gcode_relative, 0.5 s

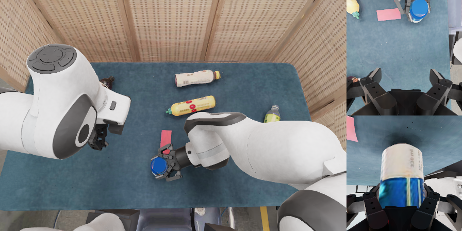R 266 102 75, -39 79 -48, -90 -44 0, 63. L 325 244 313, -3 1 -100, -100 2 3, 85. Camera 170 36 888, 37 4 -93, 16 -99 2

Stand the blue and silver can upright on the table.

T1 G91 G1 X0.0 Y-0.2 Z-0.2 A0.0 B0.0 C0.0 S23.3
